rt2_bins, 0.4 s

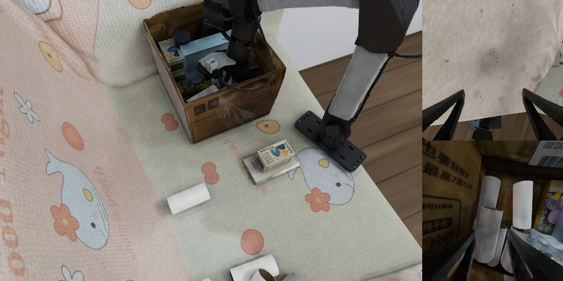R 140 -573 97, 36 14 -92, -10 -98 -19, 53. L 272 249 304, 47 -1 -88, -2 -100 0, 98. Camera 474 -280 671, -31 -33 -89, -74 67 1

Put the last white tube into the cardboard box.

0 130 129 207 75 159 115 116 128 128 128 128 128 128 0
